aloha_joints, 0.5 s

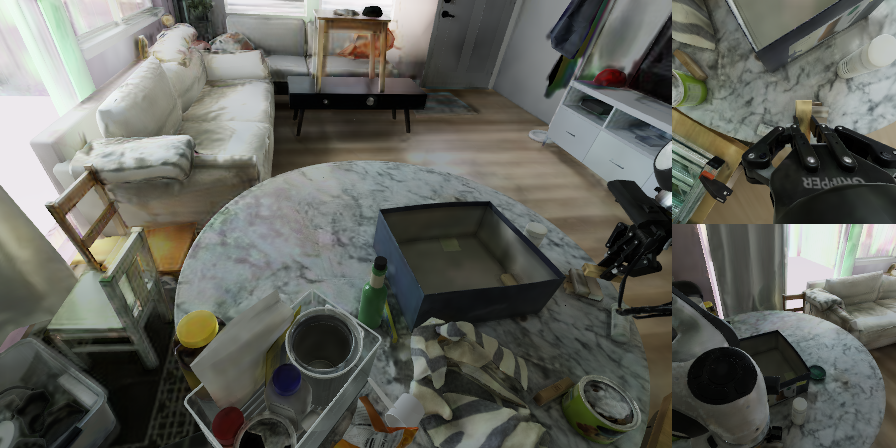R joints -56 8 8 -140 21 147 79, 345 -347 99, 17 13 -98, 55 -83 -2, 25. Camera 373 423 585, 56 -54 -63, -65 -75 5
[-0.982, 0.142, 0.133, -2.436, 0.362, 2.562, 1.384, 0.28]

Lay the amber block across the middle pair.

[-0.981, 0.270, 0.130, -2.384, 0.377, 2.664, 1.410, 0.01]
